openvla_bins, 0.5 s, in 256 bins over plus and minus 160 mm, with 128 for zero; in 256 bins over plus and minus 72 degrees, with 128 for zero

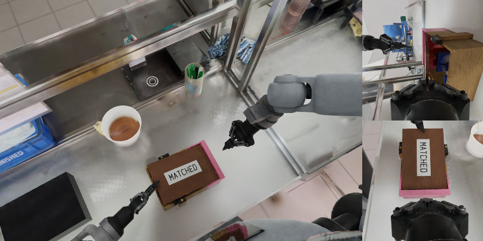R 146 96 873, -44 56 70, -45 -82 36, 0. L -78 208 852, 65 -57 50, -21 50 84, 6. Camera 988, 0 -40 -91

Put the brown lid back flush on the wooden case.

128 128 128 128 128 128 0 132 128 132 128 128 127 0
